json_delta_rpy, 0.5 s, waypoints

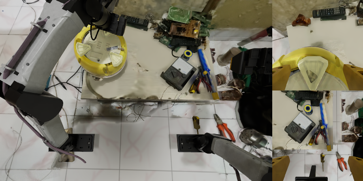R 270 -358 311, 43 -1 -90, 0 -100 1, 94. L 483 107 247, 58 -2 -81, -25 -96 -16, 84. Camera 91 -4 644, 27 0 -96, 0 -100 0

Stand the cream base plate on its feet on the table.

{"left": {"position": {"x": 7.5, "y": 5.1, "z": -23.3}, "rotation": {"roll": 0.5, "pitch": 2.2, "yaw": -1.0}, "grip": 0.90}}
